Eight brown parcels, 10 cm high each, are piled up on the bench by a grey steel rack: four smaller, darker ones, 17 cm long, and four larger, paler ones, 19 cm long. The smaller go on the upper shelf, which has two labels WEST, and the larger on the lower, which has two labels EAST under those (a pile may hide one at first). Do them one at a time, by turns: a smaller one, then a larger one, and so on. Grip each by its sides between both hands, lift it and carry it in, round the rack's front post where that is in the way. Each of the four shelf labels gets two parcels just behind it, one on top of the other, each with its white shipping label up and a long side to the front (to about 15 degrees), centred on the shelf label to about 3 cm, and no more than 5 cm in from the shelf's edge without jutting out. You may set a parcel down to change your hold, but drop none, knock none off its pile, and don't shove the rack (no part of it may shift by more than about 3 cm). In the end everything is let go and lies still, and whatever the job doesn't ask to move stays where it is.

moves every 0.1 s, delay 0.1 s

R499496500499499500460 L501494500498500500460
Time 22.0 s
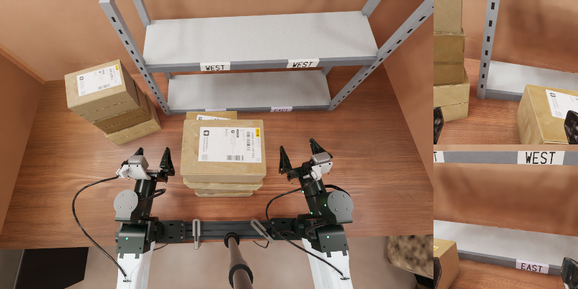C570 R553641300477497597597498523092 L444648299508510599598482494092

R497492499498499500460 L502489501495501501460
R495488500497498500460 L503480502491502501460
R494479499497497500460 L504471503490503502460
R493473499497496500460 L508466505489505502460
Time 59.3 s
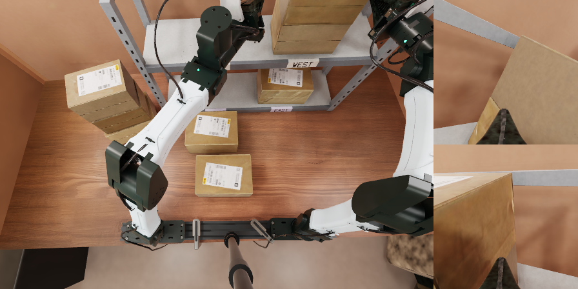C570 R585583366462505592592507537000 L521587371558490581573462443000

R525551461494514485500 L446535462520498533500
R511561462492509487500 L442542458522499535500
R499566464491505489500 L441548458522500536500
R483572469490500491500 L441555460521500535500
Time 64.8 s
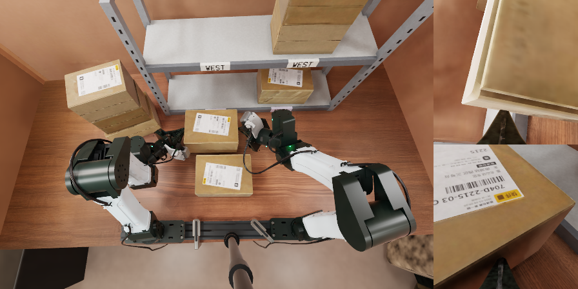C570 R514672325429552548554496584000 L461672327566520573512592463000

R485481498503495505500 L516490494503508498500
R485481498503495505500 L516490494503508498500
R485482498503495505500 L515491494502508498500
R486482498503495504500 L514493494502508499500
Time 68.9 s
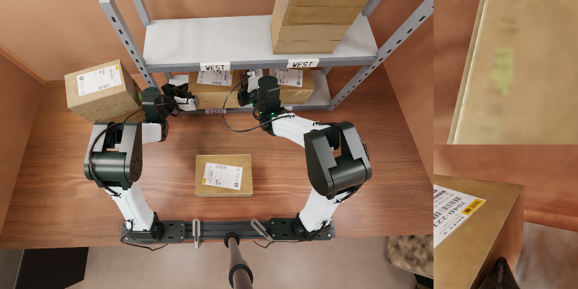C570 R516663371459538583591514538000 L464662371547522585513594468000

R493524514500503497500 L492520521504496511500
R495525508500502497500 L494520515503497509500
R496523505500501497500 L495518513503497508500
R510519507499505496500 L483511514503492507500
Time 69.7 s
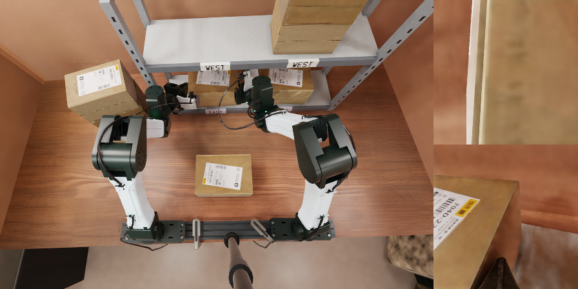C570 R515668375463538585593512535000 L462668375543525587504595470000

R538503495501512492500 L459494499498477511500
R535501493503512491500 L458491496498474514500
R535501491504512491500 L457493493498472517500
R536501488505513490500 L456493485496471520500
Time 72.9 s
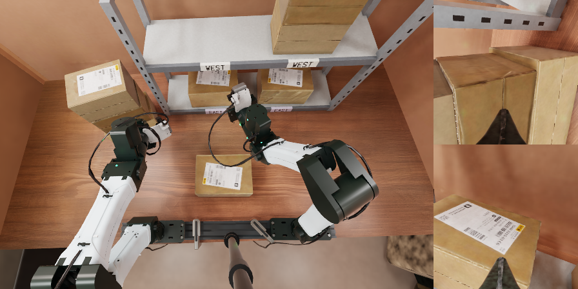C570 R508651353466514593592485536000 L431651325481555581521583448000

hold
hold
R489499499500498500500 L495495498502498496500
R479497497500496501500 L488491496504496493500
R470499497499494501500 L479487493507493487500
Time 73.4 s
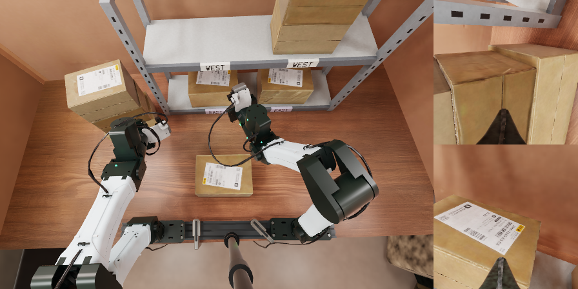C570 R507650353465514593592485536000 L429651325479556581522583449000

R462504495497492501500 L476484490509492481500
R454507494497491501500 L471480488511491475500
R449506492496490501500 L468476488513490471500
R437499489497487503500 L460471487517489467500
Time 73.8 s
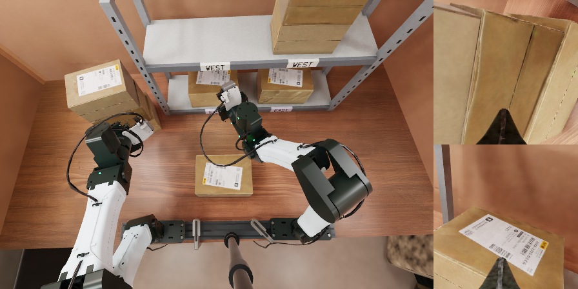C570 R496648353459513590589485543000 L415648320476553581542581460000

R429492487498485505500 L454464488520488464500
R421489485499484506500 L452458491523489463500
R417490483499483506500 L453454496525491463500
R420492483498483505500 L461460505524497464500
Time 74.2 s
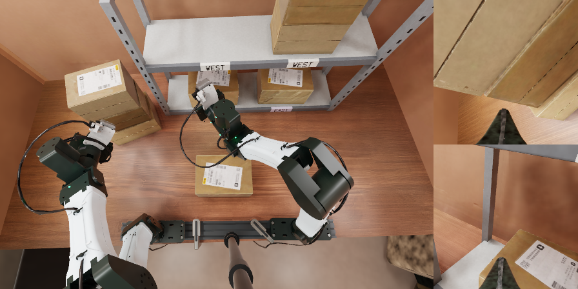C570 R474641350446509583583489555000 L395642313473547584573567486000

R424493484498484505500 L468463512523502467500
R434495489498486505500 L480467521520507470500
R441497491498488505500 L488469526518511473500
R459497495498491504500 L499478525514511477500
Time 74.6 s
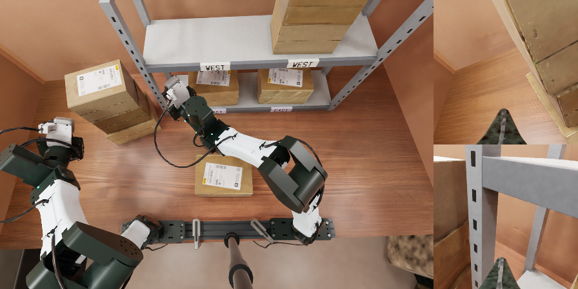C570 R452635347433504574574492567000 L380636315482537591591541501000

R472493497499493504500 L505487520510511480500
R484497497499495503500 L507490512507508486500
R488504497498496501500 L505486508505506493500
R490513496497497499500 L503483505505504497500
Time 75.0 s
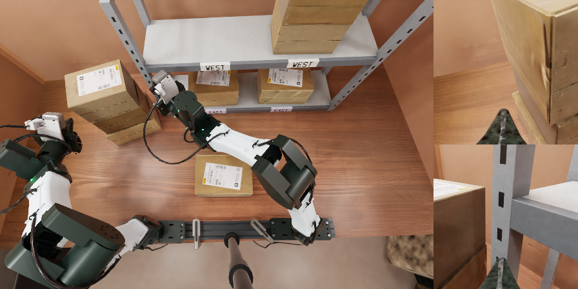C570 R445629348430499571571494570000 L380637320495533594597523498000

R491514496497497499500 L501483505504503500500
R491514496497497499500 L501484504504502500500
R491514496497497499500 L500484504503502501500
R492512497497498499500 L500487503503502501500
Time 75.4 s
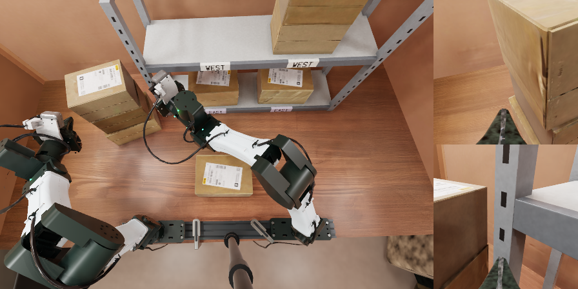C570 R444630347429500570570495571000 L381635321497531595598521497000

R494508497 L501492502
R496501497 L501498501
R499498498
hold
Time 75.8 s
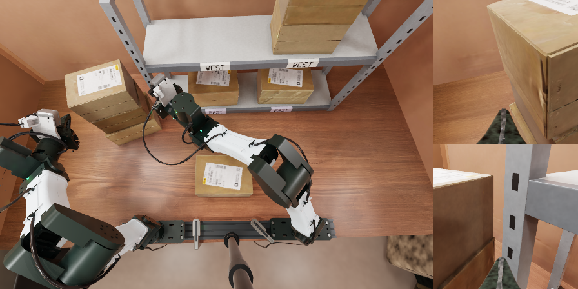C570 R443633347428502569569496572000 L381633321498529596598521496000

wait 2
R495498502500499501500 L500498505501502497500
R490496503 L500497511502503495500
R480494504501497502500 L501496521504507491500
R474496504501496503500 L503497527505510487500
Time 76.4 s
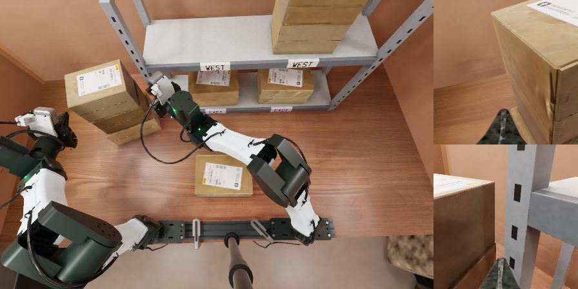C570 R441631347427501569569497573000 L379631323500526596598520495000

R473497504501495503500 L506498528504511486500
R476499505500495502500 L510498525503511486500
R482498505500496502500 L510497520502510488500
R486497505500497502500 L509497517502509489500
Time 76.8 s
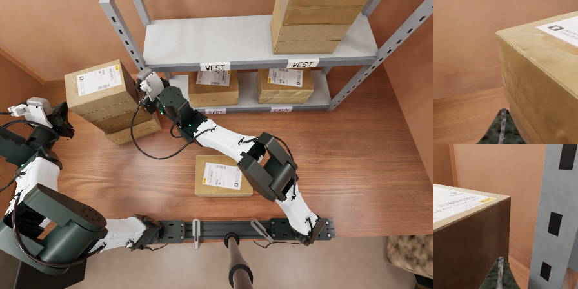C570 R432629349424498565565498576000 L378630331511521597599510487000

R487499503 L513500512501507491500
R488501502 L517503509500506492500
R487503498 L520503507500504494500
R486504496 L521504505500503496500
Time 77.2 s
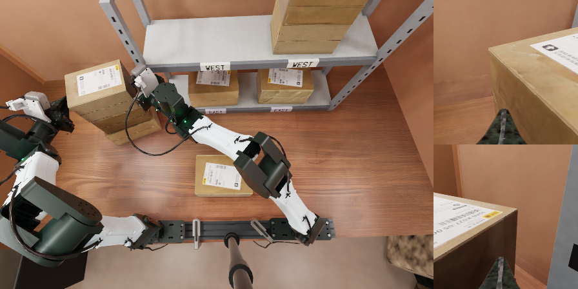C570 R428627351423496564564499577000 L380628335518517597598504481000

R477506480500493500500 L531507503499508495500
R470508466500487499500 L541508501498513493500
R478483464502487501500 L537495499499512495500
R484458462504488504500 L535483498500512496500
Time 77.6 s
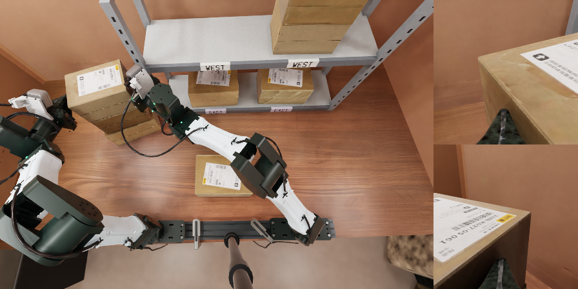C570 R425627349422496563563499578000 L382628336520515597598502480000

R486460460503488502500 L534478494501511496500
R488464457502488501500 L534474491502512497500
R487473465502490502500 L525479493503509499500
R487485473502492501500 L515484497503507500500
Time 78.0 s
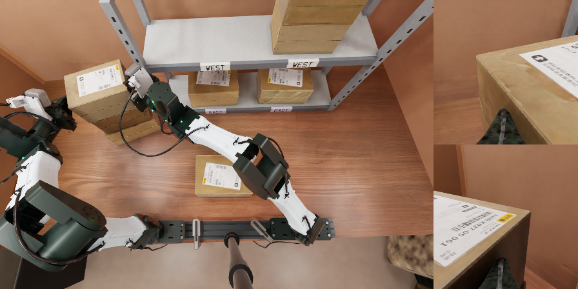C570 R426626349422499563563499578000 L384626334520518596598496481000

R486489474501492501500 L515488499503507501500
R486488475501492501500 L516489500503508501500
R487487475502492502500 L518490500503508501500
R488486476502493502500 L518490500503508501500
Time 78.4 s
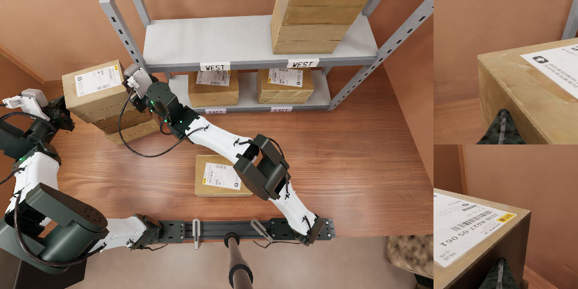C570 R426626348422500563563499578000 L383625334519517597598497481000

R488486476502493502500 L518490500503508500500
R488486476502493502500 L518490500503508500500
R488486477502493502500 L517491500502508500500
R489486478502493502500 L517492500502508500500
R493486483502495502500 L512492500502506501500
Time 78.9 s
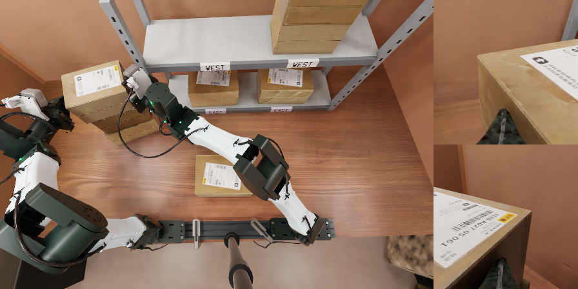C570 R425626348422499563563499578000 L383624334519517597598497481000

R496486488502496502500 L507494499502503501500
R496488488502496501500 L507495500501503501500
R496488488502496501500 L508496500501503501500
R496489488502496501500 L508496500501503501500
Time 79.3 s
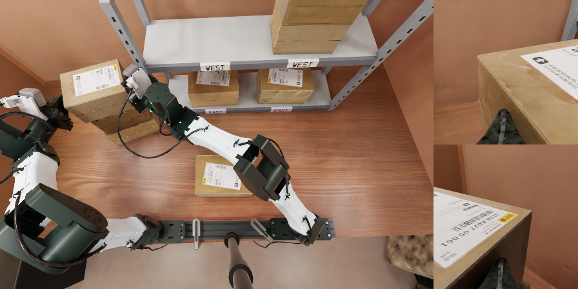C570 R425625348422498563563499578000 L383623334519516597598498481000

R496489488501496501500 L508497500501503500500
R496489488501496501500 L508497500501503500500
R496489488501496501500 L508497500501503500500
R496491489501496501500 L507498500501503500500
R495495490501497501500 L507499500
R494499491501497500500 L507500500
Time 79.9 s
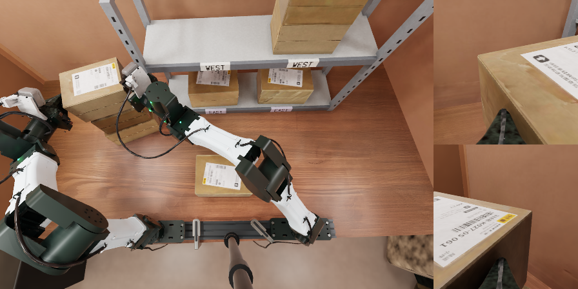C570 R426622347422497563563499578000 L383623334519516597598498481000

R494500492500497500500 L507500500
R494500492500497500500 L507500500
R494500492500497500500 L507500500
R494500492500497500500 L507500500
R494500492500497500500 L507500500
R494500492500497500500 L507500500
R494500492500497500500 L507500500
R494500492500497500500 L507500500
R494500492500497500500 L507500500
R499488496501497501500 L502493496500501499500
R504476499502498501500 L497486491501500499500
R507473492501498500500 L502476485501500499500
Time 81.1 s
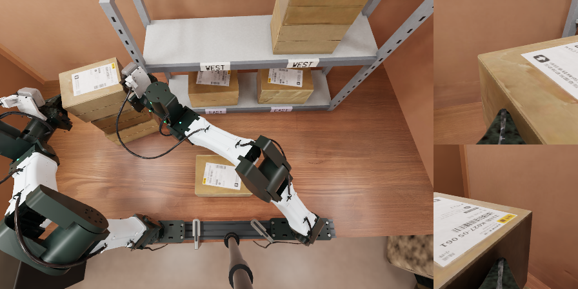C570 R426622346422497562563499578000 L383622333519516597598498481000

R511471486501499500500 L506470480501500498500
R519468477501500500500 L516469472501500497500
R524470470500500499500 L523472466500500496500
R532475470499502498500 L532475466500501496500
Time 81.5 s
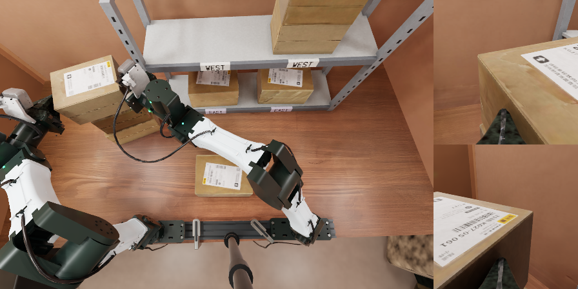C570 R429612339420496560560499580000 L387612326520515597598496481000

R538478473499503497500 L540479468499502495500
R548485484499506497500 L548484477499504494500
R553489492499507497500 L553486483499506495500
R560493501498509496500 L559488493498507495500
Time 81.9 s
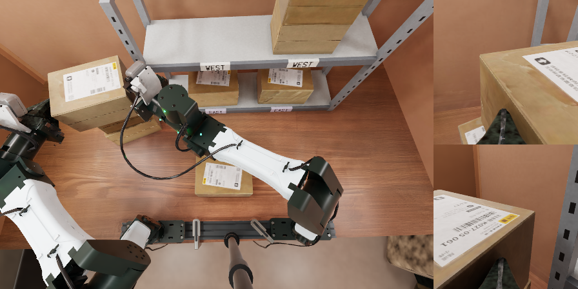C570 R442600328421496561561499579000 L400600316520512597598496480000

R564497507498510496500 L563489501497507495500
R566499513498511496500 L565487509498507495500
R565503516498511495500 L563484515499506496500
R562506521497510495500 L560488524498506496500
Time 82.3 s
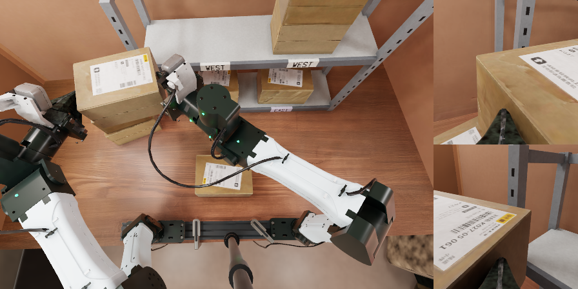C570 R465592326428496570570499572000 L422592316531511595595497470000

R559509525497510495500 L556490532497505496500
R554508531498509496500 L552492540497503497500
R549508534498507496500 L548496548497502497500
R540513541497506495500 L540501555497501498500
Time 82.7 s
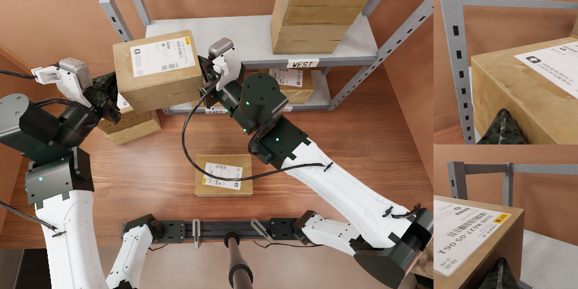C570 R488587333440496580580500560000 L445587324543510590590495458000

R533516547496505495500 L535506558496500498500
R526516549497503496500 L529508559497499498500
R521515552498503497500 L526507559498498499500
R517516552498502497500 L521509557498497499500
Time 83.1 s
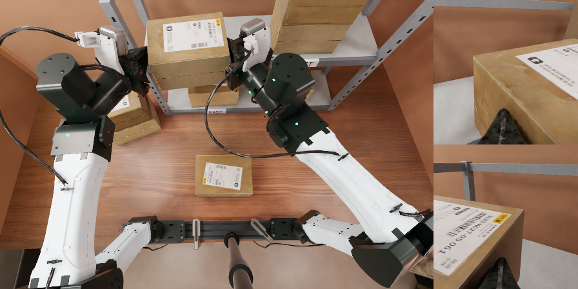C570 R503587345449497586586500551000 L459588341548512587587494452000

R515516553499503497500 L517510556498497500500
R513518552499502497500 L513512553499497500500
R512520551499503497500 L512514552
R511523550498503497500 L509517549499497500500
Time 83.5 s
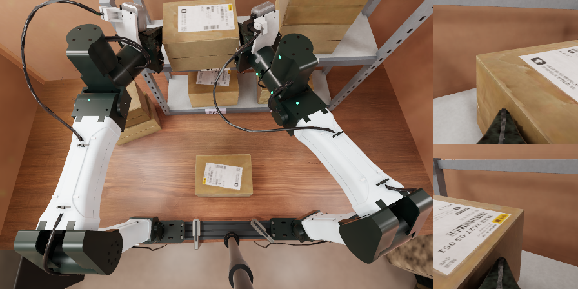C570 R509589358453497588588499547000 L465590357549512586587493451000

R510524549499504497500 L507519547499496500500
R509526545499503498500 L505520542499496500500
R509527541498504498500 L505521538499496500500
R509535535497504497500 L504529530498496501500
